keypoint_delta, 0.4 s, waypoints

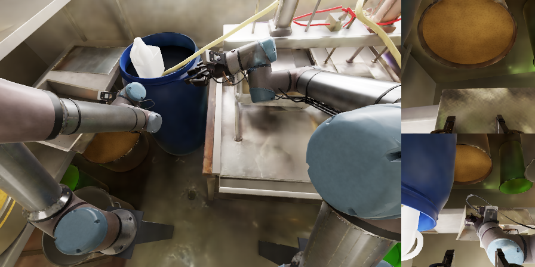R -81 446 536, -90 41 16, -18 0 -98, 45. L -523 641 580, -75 58 31, -38 0 -92, 45. Camera 703, -6 86 51, 100 7 0

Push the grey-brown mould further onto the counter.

R500500500499500496501500504 L459501548501499486487499481
